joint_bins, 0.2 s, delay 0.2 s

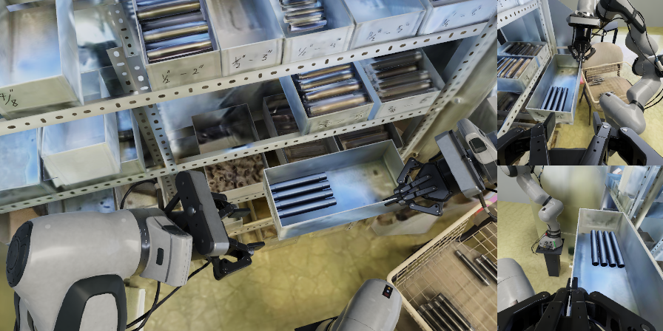R joints 42 -78 -45 -119 5 72 -73, 212 -391 399, 4 81 -59, 100 3 9, 4. L joints -18 -50 -14 -118 -51 104 50, 184 -83 529, 10 -79 -61, -99 -10 -2, 60. Camera -39 -18 1182, 46 -12 -88, -26 -97 0

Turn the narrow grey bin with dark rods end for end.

127 128 128 128 129 129 127 0 128 127 126 126 127 130 127 172
